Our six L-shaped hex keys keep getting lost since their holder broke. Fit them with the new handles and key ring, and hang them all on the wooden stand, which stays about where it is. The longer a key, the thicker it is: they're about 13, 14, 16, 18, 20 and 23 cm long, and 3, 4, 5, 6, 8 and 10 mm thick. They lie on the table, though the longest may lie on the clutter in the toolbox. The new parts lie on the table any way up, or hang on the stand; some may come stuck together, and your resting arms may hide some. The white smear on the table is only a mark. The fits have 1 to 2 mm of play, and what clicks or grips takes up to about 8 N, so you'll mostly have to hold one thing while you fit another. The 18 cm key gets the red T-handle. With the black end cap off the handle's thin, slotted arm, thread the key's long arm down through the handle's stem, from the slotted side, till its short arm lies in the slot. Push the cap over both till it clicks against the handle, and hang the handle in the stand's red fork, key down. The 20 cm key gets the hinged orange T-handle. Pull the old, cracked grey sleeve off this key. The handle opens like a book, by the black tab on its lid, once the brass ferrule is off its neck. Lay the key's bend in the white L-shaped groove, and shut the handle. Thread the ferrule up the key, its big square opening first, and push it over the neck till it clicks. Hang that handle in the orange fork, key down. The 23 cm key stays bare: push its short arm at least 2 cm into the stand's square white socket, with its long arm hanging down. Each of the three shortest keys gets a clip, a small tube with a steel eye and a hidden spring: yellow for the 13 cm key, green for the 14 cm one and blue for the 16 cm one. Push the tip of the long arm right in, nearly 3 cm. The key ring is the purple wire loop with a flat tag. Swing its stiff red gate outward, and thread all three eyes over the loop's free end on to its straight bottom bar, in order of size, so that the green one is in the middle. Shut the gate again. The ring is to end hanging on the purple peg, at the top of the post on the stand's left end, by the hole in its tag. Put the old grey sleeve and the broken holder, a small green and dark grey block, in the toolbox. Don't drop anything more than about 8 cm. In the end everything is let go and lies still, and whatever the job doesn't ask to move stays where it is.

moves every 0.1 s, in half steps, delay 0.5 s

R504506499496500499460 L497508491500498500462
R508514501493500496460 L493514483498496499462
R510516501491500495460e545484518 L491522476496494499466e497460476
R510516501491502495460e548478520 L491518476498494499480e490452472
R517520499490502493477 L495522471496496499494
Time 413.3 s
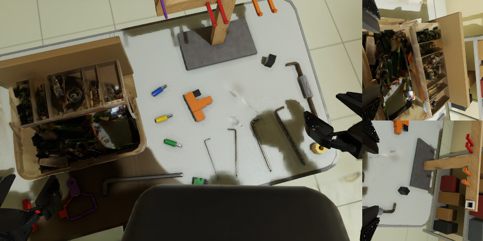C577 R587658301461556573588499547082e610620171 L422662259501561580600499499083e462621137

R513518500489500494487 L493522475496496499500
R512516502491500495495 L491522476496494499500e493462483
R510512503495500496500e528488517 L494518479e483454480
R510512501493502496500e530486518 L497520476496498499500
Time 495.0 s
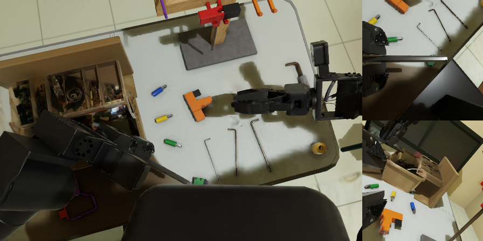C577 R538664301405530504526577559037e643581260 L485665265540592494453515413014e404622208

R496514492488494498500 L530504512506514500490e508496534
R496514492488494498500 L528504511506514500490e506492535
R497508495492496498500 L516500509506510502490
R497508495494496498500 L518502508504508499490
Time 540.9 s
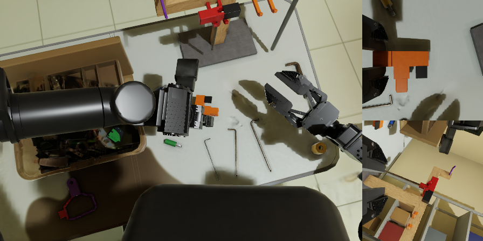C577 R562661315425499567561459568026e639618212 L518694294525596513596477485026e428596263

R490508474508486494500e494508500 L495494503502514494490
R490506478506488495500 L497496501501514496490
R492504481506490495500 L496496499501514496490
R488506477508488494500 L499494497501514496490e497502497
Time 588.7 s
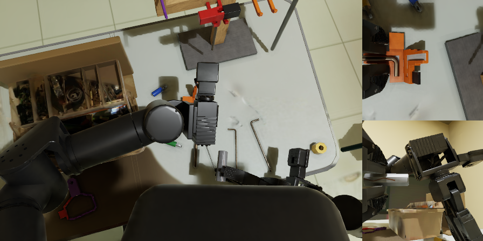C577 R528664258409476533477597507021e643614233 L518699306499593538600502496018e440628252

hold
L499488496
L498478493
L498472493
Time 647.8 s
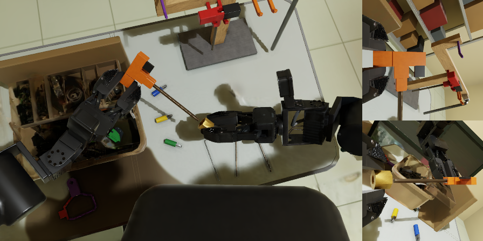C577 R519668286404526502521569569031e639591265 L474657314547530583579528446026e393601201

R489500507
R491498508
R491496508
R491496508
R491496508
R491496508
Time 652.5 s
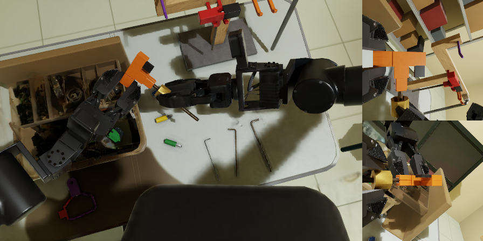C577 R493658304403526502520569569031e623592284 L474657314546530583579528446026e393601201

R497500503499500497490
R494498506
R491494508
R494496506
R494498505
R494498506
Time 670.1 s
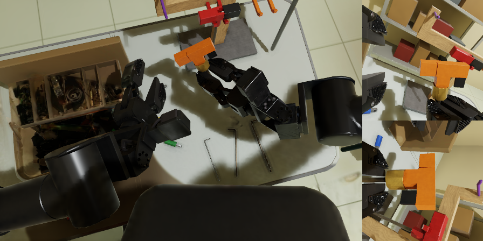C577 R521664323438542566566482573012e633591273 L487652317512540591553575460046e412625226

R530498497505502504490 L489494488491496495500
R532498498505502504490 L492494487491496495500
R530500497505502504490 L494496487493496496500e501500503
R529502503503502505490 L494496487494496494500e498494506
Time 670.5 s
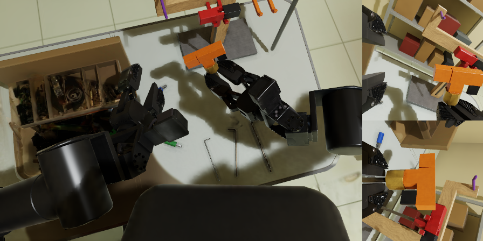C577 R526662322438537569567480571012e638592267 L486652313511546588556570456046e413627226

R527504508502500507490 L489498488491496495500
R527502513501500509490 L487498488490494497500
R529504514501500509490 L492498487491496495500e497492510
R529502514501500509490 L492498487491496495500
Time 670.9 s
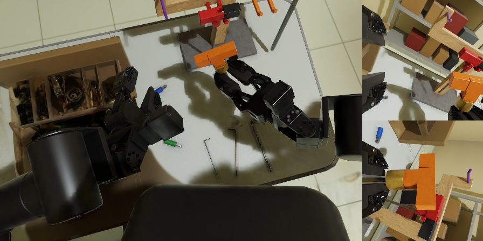C577 R532660322437531571569479569012e641591262 L484651310511552585560565453046e414628226

R529504514502500507490 L487496488491494495500
R525504512502500507490 L493500489491496495500e480472510
R525504514501500509490 L491500489493496496500e470458509
R524504516501500509490 L488500486492496498500
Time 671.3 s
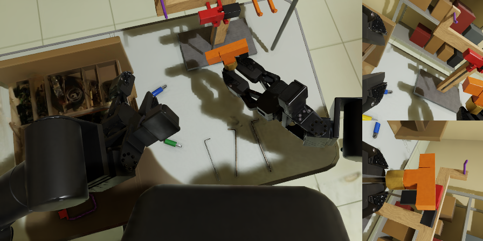C577 R536659324436526572570481569012e643591259 L482651307510557582563560451046e414628227

R524506518499500508490 L488502484489496496500
R524506518499498508490 L490502486489494496500e475460505
R524506518501498511490 L488502486490494497500e470454503
R526506519501500511490 L486502485490496497500
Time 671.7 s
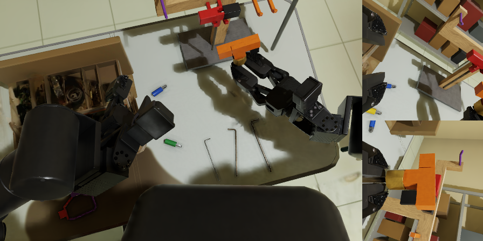C577 R541658327434520572571485569012e643591258 L481651304510561578567554449046e412625228

R519508512e499510497 L492502487492498498500
R519506512500498506490e499510496 L491502489492496498500
R522502517499498508490 L490502486493494496500e478464495
R524504522499500508490 L490504486493494496500e475460494
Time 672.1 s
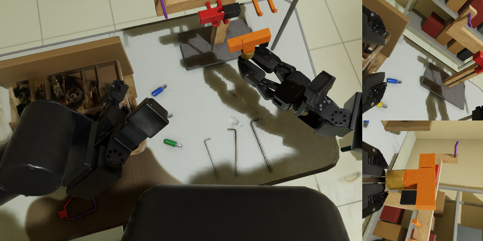C577 R546657331432514572571489570012e643592258 L479651301509567574570548448046e408619229

R519502519501500509490 L487502488492496498500
R516502516501500509490 L492504487492496498500
R517504514500500506490 L491502489494496498500
R515504513500498506490 L493504489494496498500
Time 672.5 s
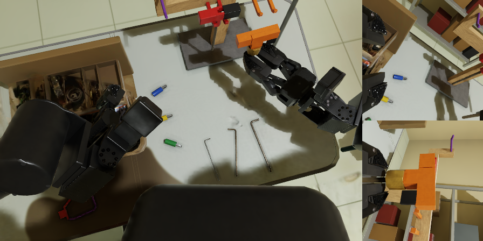C577 R549657333430509571570493571012e642594259 L477652298509571570573543446046e404614228

R513502512 L494502492494496498500
R510504509499500504490 L494502494494496498500e490480497
R506502508 L494504492495496496500e488478492
R502504507 L492504491496496499500
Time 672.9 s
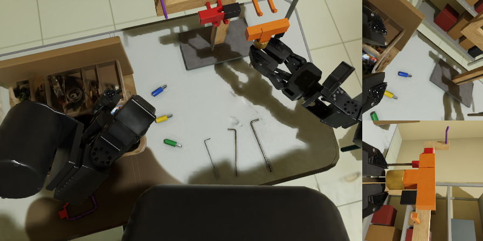C577 R553657337429504571571497571012e641596261 L476652295509574567575539447046e401609227

R504502508 L493504489496496499500
R501500509501500503490 L495504490494498498500
R501500509 L495504490495498496500
R502502507 L494502494497496497500
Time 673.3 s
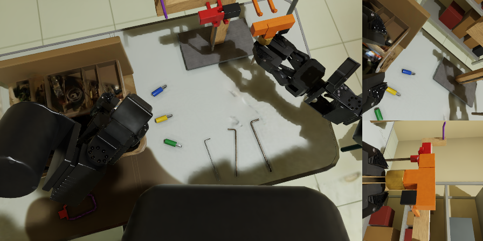C577 R555657340429502570570500571012e640598262 L475652293509577564577535447046e400607226

R504502508 L494504494496496499500
R501502509 L494504492494496498500
R501500511499500502490 L494504492494496498500
R501500509 L492504491
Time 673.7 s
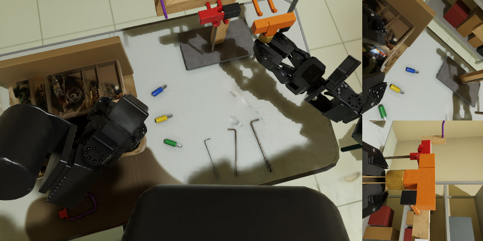C577 R555657341429501570570500571012e639598262 L474653291509579561579532447046e399605224

R501500509 L494504492496498499500e492486491
R501500509 L494504492495496496500e492484491
R499498508501500503490 L494502494
R500500506 L495502496
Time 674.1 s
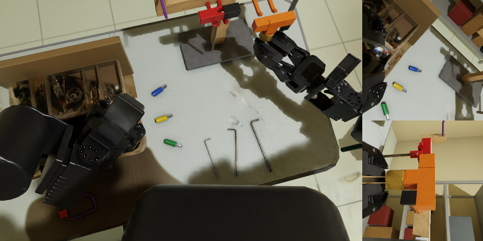C577 R556657342429501570570501571012e639599263 L473654290509580559580529448046e398604223

hold
hold
hold
hold
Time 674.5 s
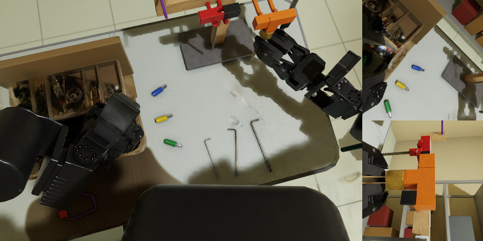C577 R556657344429500570570501571012e638599264 L472654288509582557582527449046e397602222

R501500504
R499500508
R499500508501498498490
R499500510
R500500513
R500500513
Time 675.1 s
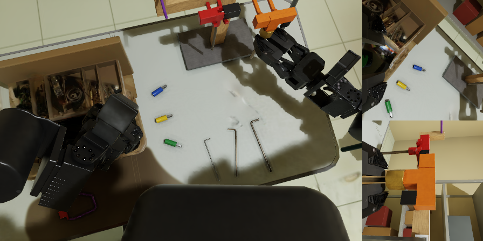C577 R556657345429499570570501571012e638600264 L471655288509582557582526449046e396602221

R496500511
R498500512
R497500510
R499500510
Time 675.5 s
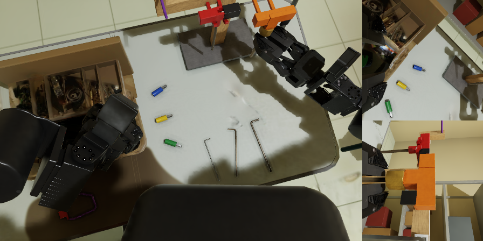C577 R556657346428499569569501572012e637600265 L471655288509582557582526449046e396602221

R496500511
R498500512
R498500508
hold
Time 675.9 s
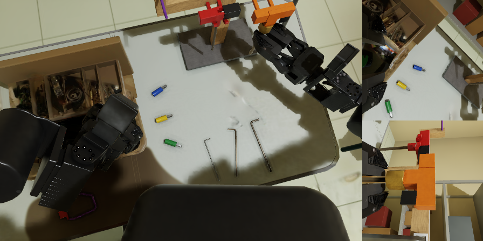C577 R556657348428499569569501572012e637600266 L471655288509582557582526449046e396602221

hold
hold
hold
R499500508
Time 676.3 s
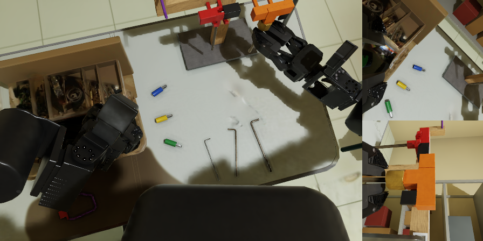C577 R555657350428499569569501572012e636601266 L471655288509582557582526449046e396602221

R498500512
R495498515
R495500515
R495500515
R495502515
R496502513
R498504512
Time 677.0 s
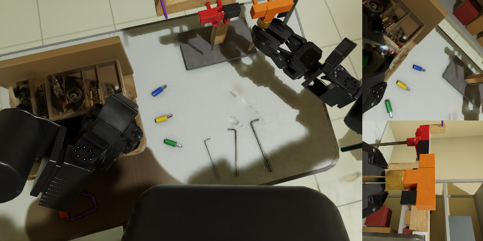C577 R555657352428500569569501572012e635601267 L471655288509582557582526449046e396602221

R499506510
R498506508
R499506504
R499506502
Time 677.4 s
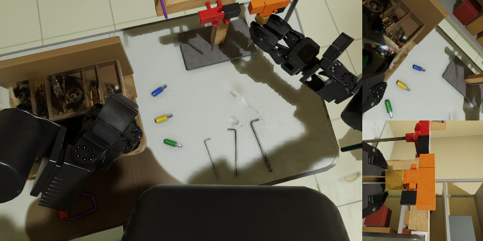C577 R554658354428499569569501572012e634602269 L471655288509582557582526449046e396602221

R500506500
R500506500
R502504501500500500514
R500500500500500500512
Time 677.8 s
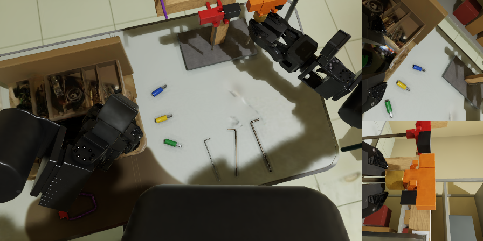C577 R553658357428500569569501572012e633603270 L471655288509582557582526449046e396602221

R501500498500500500510
R501506496
R501508496
R501508496
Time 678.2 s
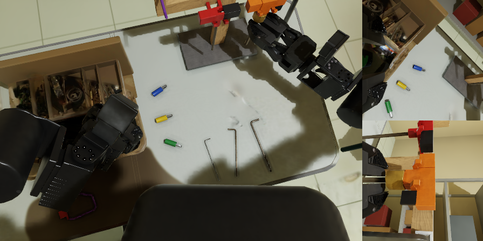C577 R553659357428500569569501572012e632603270 L471655288509582557582526449046e396602221

R501506496
hold
hold
hold
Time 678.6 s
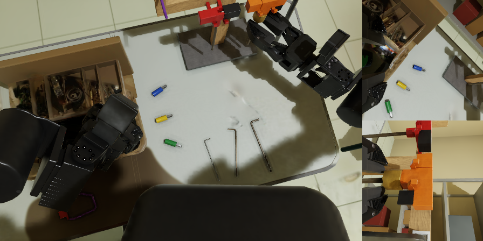C577 R553659357428499569569500572022e632603270 L471655288509582557582526449046e396602221

hold
R506500495 L501508490497496497500
R512500489 L502516480493492496500
R515500486 L502520473493490496500
R513500485 L505520472493490496500
R513500485 L502520473491492495500
R512500487 L504520474492492493500
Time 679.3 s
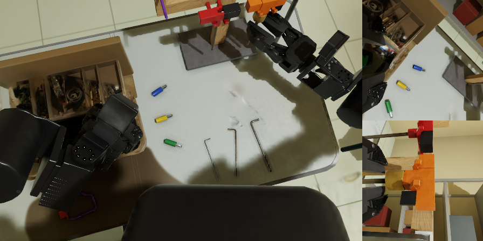C577 R553659357428499569569501572022e632603270 L471655288509582557583526450046e396602221

R512500487 L502520475494490494500
R511500485 L502520473493490496500
R511500485 L500520473493492496500
R513500485 L503520471491492495500
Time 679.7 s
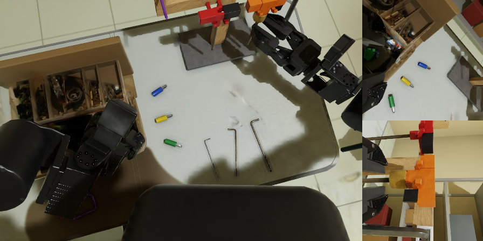C577 R556659354428500570570500572022e634603268 L472658283508584554587521455046e396603218

R515500486 L500522473491490495500
R513500485 L503520476494492494500
R505500491 L499520477493492496500
L495520475493490496500
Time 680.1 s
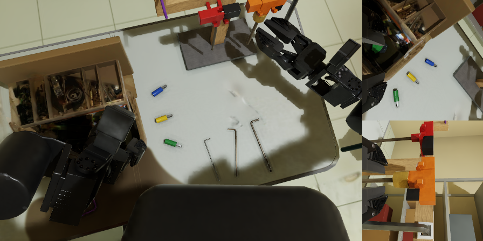C577 R559660352428500569569500572022e635602267 L472662279508586550590515460046e395603215

L496520473491488495500
L496520472491490495500
L496520473491490495500
L496516480492492498500
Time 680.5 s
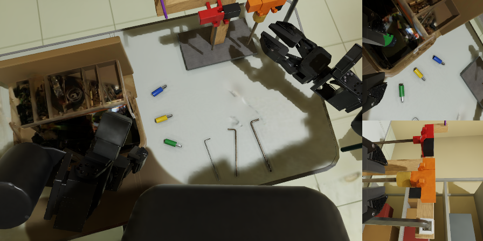C577 R562660349428500570570501572022e637601265 L473665274508588547593510465046e395603211

L494516479494492498500
L491518476492490498500
L487520475490488497500
L489520475491488495500
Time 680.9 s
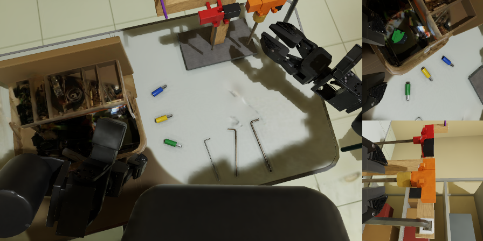C577 R562660349428500570570501572022e637601265 L472669269508590542596505472046e394603207

L489520475491490495500
L492516481494492498500
L489516482494492498500
L488518479492490498500
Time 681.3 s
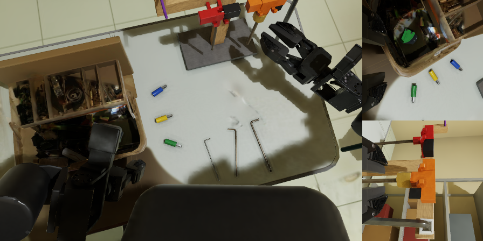C577 R562660349428500569569501572022e637601265 L470672266507592539598502478046e393601204

L481518479492488499500
L483518480492488499500
L484520478490488497500
L487516481492492498500
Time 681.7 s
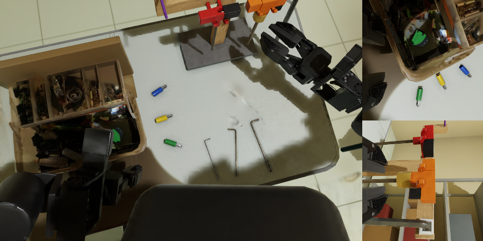C577 R562660349428500569569501572022e637601265 L468675262507593535599498485046e393599200

L483514482492492498500
L482516484492490498500
L476518482492488499500
L479518481490488499500
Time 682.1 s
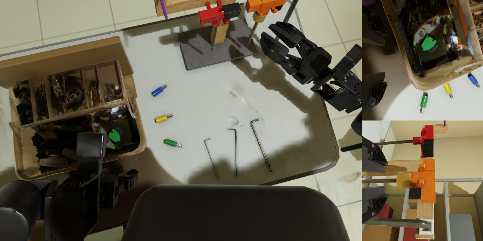C577 R562660349428500569569501572022e637601265 L465679258505595531600497493046e392597197

L479518481490488499500
L481514486494490498500
L479512487494492498500
L474514490492490499500
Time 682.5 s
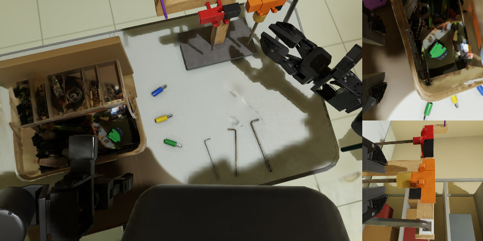C577 R562660349428500569569501572022e637601265 L462681255505596527600495500046e391593195

L472514489491490501500
L474514490492490499500
L474514490492488499500
L471514491492488499500
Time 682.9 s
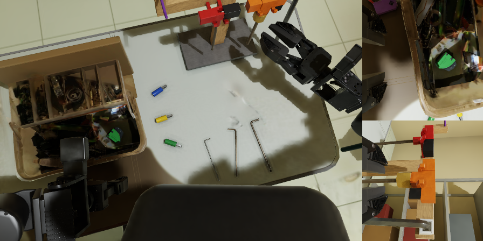C577 R562660349428500569569501572022e637601265 L458684252505597522599493508046e391591192

L482508492494494498500
L481506494496494501500
L476508497496492501500
L469508499494492500500
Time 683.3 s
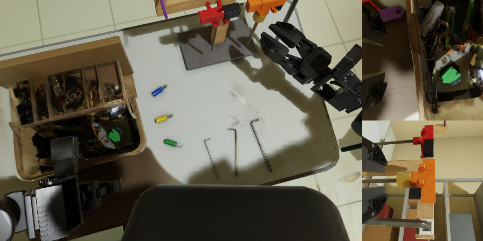C577 R562660349428500569569501572022e637601265 L453687250504598517599494515046e391588191

L469508499493492502500
L470506503493492502500
L470508501494492500500
L472506502496492501500
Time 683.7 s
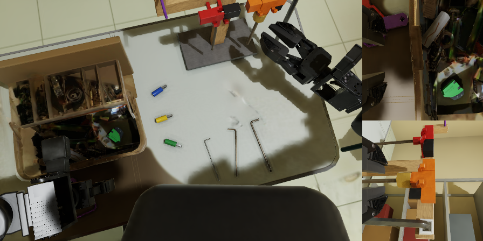C577 R562660349428500569569501572022e637601265 L449688249503599514598494520046e391587190

L479504500496494501500
L480504502496494501500
L480504504
L480504502498496499500
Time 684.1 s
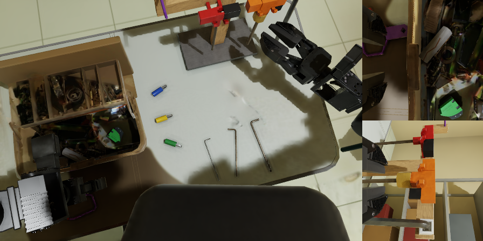C577 R562660349428500569569501572022e637601265 L443690249502600509596496526046e391585190

L483502501498496499500
L482502503497496501500
L486502504497496501500
L487502502497496501500
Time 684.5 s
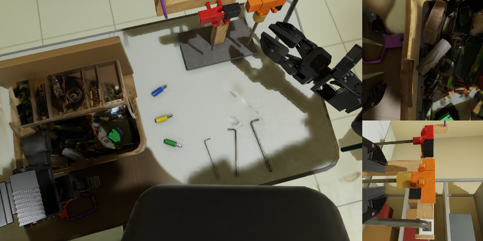C577 R562660349428500569569501572022e637601265 L439691249501600506595497531046e391585190

L491502501
L491502501498498499500
L491500503498496499500
L491500503
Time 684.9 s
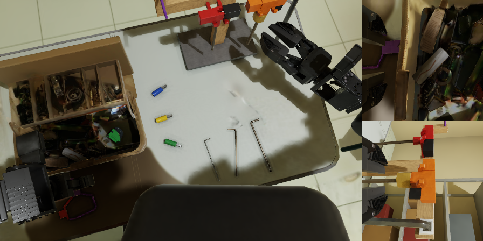C577 R562660349428500569569501572022e637601265 L435692249501600504594498533046e391584189

L491502503498498499500
L489502501
L491500503498498499500
L492500504498498499500
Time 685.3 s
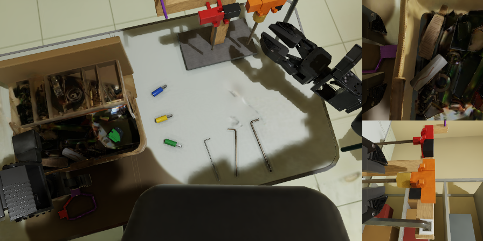C577 R562660349428500569569501572022e637601265 L433693249500600503593499535046e391584189

L491502503497496501500
L493502502
L493502502
L495500503
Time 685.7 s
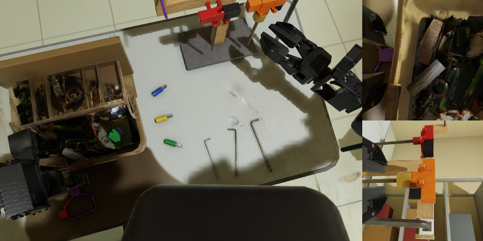C577 R562660349428500569569501572022e637601265 L431693249501600502593499537046e391585190

hold
hold
hold
hold
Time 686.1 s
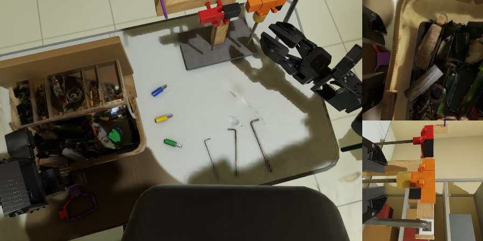C577 R562660349428500569569501572022e637601265 L429693249500600500592500539046e391585190

L500506500
L502514501502498501500
L503518499
L506518495502498501500
L504516495
L504512493
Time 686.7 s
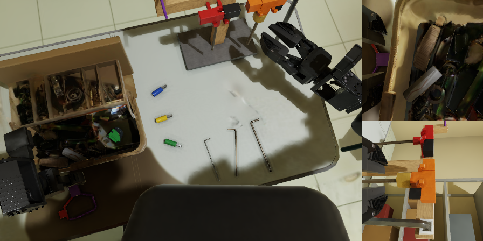C577 R562660349428500569569501572022e637601265 L429693249500600500592500539046e391585190

L503512497
L503512499
L503512499
L503512499
